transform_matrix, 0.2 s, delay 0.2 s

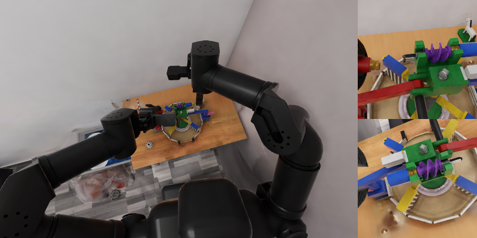R 462 -78 213, -23 -2 -97, 94 -24 -22, 24. L 455 115 169, 48 -27 -84, -86 6 -51, 18. Camera 163 52 908, 31 -4 -95, -15 -99 -1
right matrix: 0.233 0.945 -0.230 0.462 0.970 -0.243 -0.017 -0.078 -0.072 -0.219 -0.973 0.213; gripper: 0.024
left matrix: -0.190 -0.857 0.478 0.455 -0.961 0.063 -0.268 0.115 0.200 -0.511 -0.836 0.169; gripper: 0.018

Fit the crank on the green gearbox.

right matrix: 0.233 0.945 -0.230 0.462 0.970 -0.243 -0.016 -0.078 -0.071 -0.219 -0.973 0.213
left matrix: -0.092 -0.871 0.483 0.456 -0.972 -0.026 -0.233 0.107 0.216 -0.491 -0.844 0.176; gripper: 0.000
